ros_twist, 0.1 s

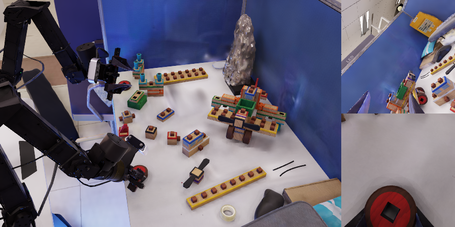R 320 -213 15, 65 27 -71, 39 -92 1, 51. L 381 -4 211, 48 -85 23, -38 -43 -82, 45. Camera 161 -819 740, 31 71 -63, 92 -40 0

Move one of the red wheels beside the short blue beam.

right_twist: {linear: {x: 0.000, y: 0.000, z: 0.000}, angular: {x: 0.00, y: 0.00, z: 0.00}}
right_gripper: {position: 0.010}
left_twist: {linear: {x: -0.001, y: 0.014, z: 0.016}, angular: {x: 0.00, y: 0.07, z: 0.02}}
left_gripper: {position: 0.045}
